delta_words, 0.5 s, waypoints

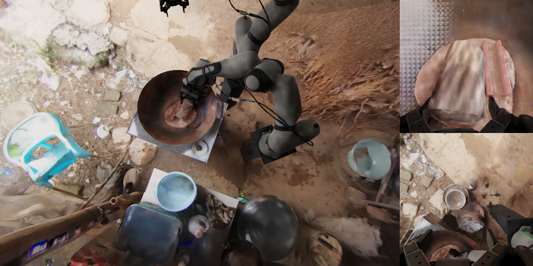R -133 911 860, 0 100 0, 97 0 26, 89. L -94 1325 466, -36 70 -62, -89 -6 46, 89. Camera 1413, 0 98 20, 100 0 0

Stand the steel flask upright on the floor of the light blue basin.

R right 0 tipaway 0 L left 1 up 2 near 1 tipaway 0
